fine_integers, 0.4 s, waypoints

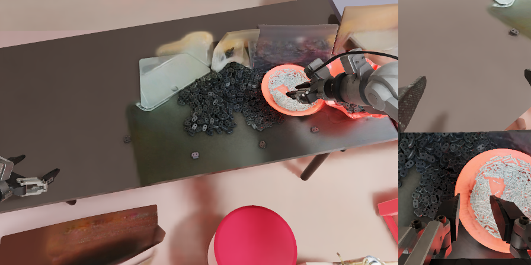R 659 -224 117, 48 39 -78, 64 -77 0, 36. L 438 437 122, 72 -27 -64, -35 -94 0, 99. Camera 159 3 855, 45 4 -89, 2 -100 -4
65948,-22352,11740,-26103,-9434,-9096,3555,43834,43681,12219,26741,-4848,12554,9913

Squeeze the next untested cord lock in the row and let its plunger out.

61679,-7396,10077,-25256,-9537,-9977,3626,43833,43673,12219,26752,-4838,12560,10028
